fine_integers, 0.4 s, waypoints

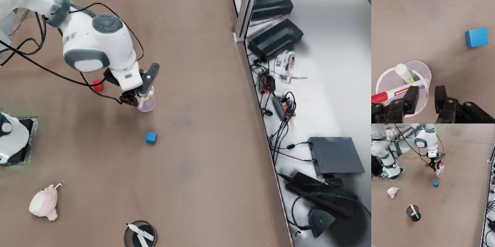R 500 103 100, 2 4 -100, -41 -91 -5, 24. Camera 648 -402 863, 3 45 -89, 100 -7 0
50012,10286,10017,-30269,6538,-173,2436

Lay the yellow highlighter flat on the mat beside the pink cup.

51912,11766,15452,-30674,8827,-3786,3287
